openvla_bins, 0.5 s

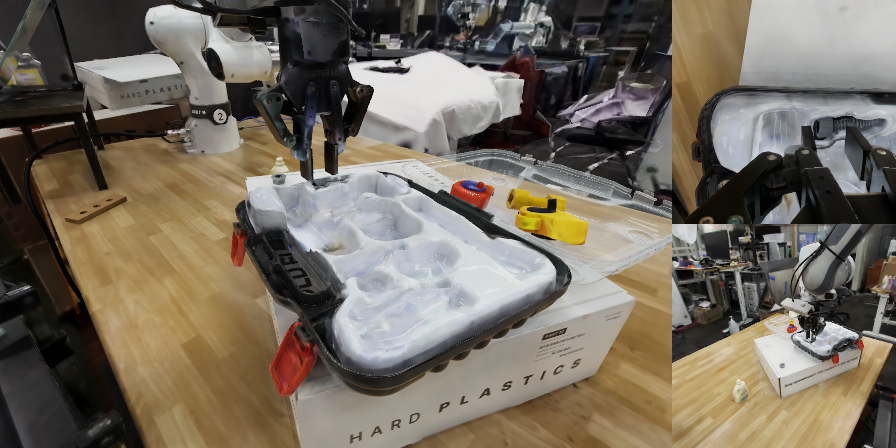R -20 -68 404, 1 88 48, 86 -25 44, 25. Camera 330, 0 -87 -50

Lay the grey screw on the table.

128 134 132 128 128 128 77
